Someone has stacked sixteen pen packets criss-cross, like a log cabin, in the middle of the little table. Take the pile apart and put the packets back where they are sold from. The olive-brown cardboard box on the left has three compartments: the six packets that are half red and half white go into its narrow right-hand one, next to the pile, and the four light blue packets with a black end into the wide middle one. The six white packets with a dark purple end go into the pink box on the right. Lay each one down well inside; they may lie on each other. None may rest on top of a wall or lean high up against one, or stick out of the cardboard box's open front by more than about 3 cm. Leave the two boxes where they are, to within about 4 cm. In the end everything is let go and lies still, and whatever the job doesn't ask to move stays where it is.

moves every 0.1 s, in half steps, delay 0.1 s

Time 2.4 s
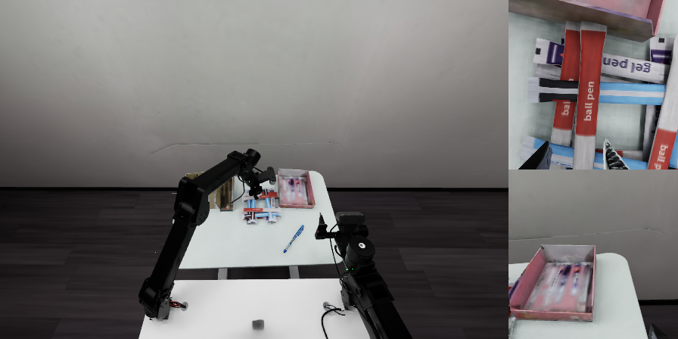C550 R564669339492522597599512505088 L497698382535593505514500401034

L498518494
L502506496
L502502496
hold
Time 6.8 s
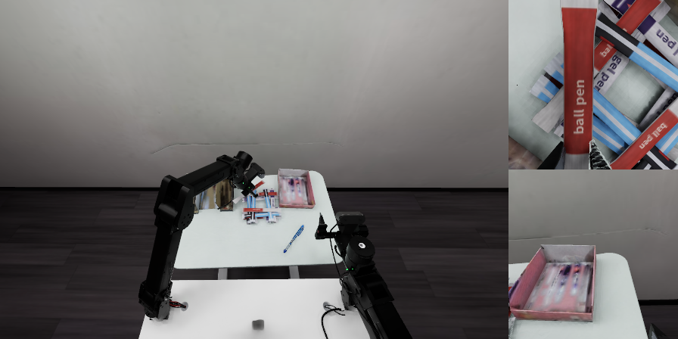C550 R564669339493522597599512505088 L483692380522595522570500429017

L399468510504404500490
L403474508504408500490
L409478509506412500490
L440484506504432500490
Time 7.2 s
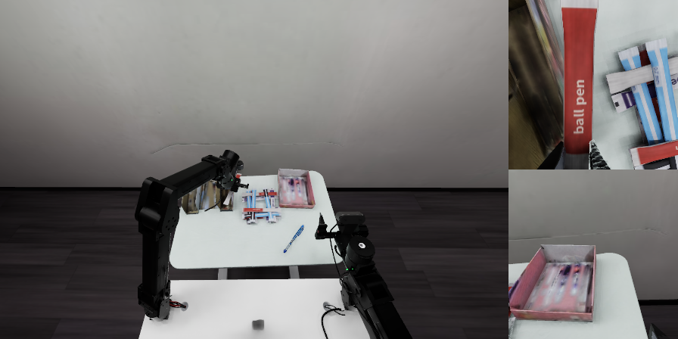C550 R564669339493522597599512505088 L464687381504595532599501484017

L462488504504450502490
L482492501502472502490
L490492503504486502490
L496492504504496502490
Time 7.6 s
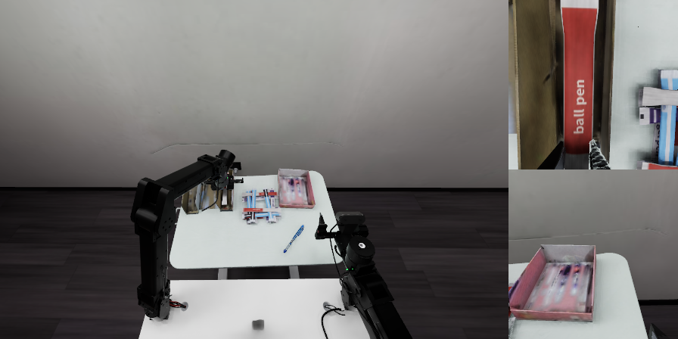C550 R564669339493522597599512505088 L460686381498595532600501505017

L496492504
L496492504
L496492504
L496494504
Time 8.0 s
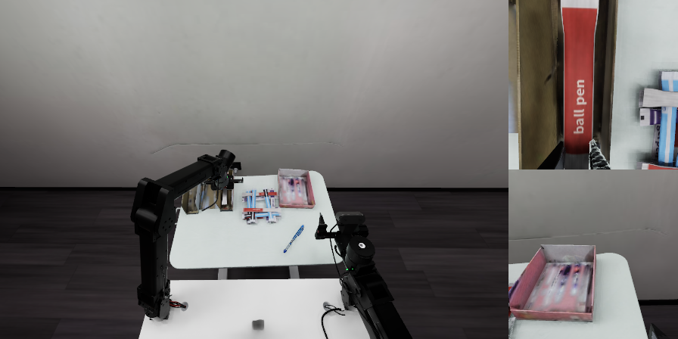C550 R564669339493522597599512505088 L459686381497595532600502505017

L498496504
hold
hold
hold
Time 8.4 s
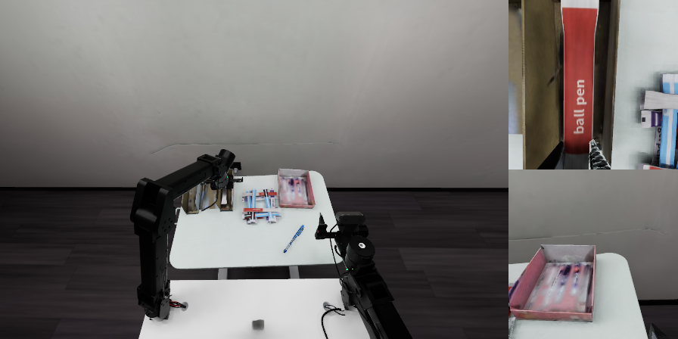C550 R564669339493522597599512505088 L459686382496594533600502506017

L498512506492498502490
L497524510484498501490
L493556520470498502490
L489580523458498504490
L487578519456498503490
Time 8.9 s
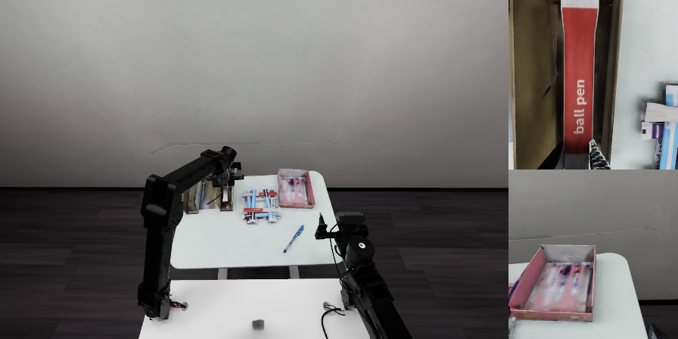C550 R564669339493522597599512505088 L459691387495597524600504507017

L487566509458500504490
L494544498468502500490
L497534488476502501490
L499522486484502499490
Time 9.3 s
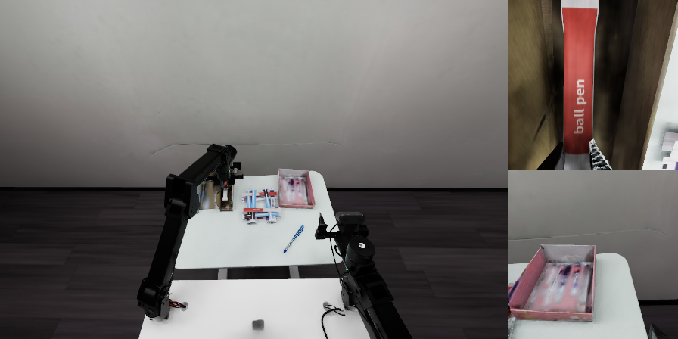C550 R564669339493522597599512505088 L457701391493600504599507508017

L499518490492500500490
L499512490494500500514
L498510494496500500505
L500508494
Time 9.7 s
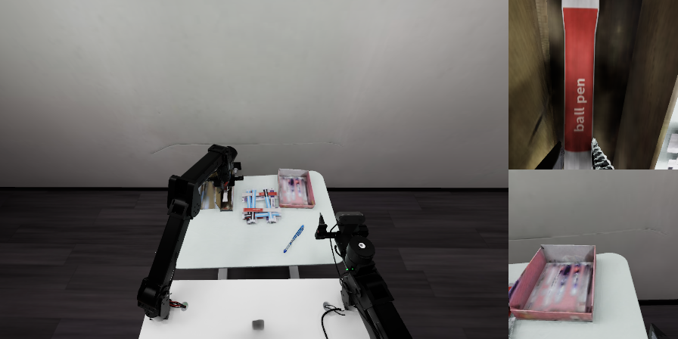C550 R564669339493522597599512505088 L457703391493600501599507507022

L498508494
L498492494
L500476494498504498500
L513450487508522496500
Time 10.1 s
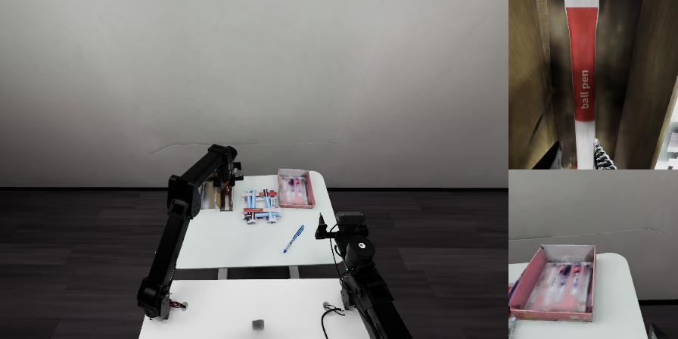C550 R564669339493522597599512505088 L457703390493600501599507507022

L527430480516540497500
L556428475525560491512
L570446470525574491512
L578476463521580489507
